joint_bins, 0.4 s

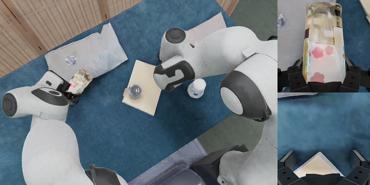R joints 0 25 -1 -135 0 161 47, 500 -256 6, -1 -1 -100, -100 4 1, 85. L joints -6 21 3 -121 -52 144 62, 606 146 124, 17 -47 -87, -93 -36 1, 54. Camera 193 91 1124, 25 -16 -95, -54 -84 0

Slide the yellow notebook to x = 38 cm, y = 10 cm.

128 123 128 127 128 124 128 255 128 128 128 128 128 128 128 90
